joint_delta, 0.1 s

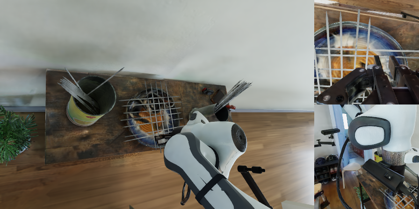R joints -18 6 -5 -140 13 149 -42, 464 -180 130, 8 7 -99, -14 99 6, 19. Camera 447 197 769, 20 -51 -84, -12 -86 49

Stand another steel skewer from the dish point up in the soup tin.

R509571483510452559565499
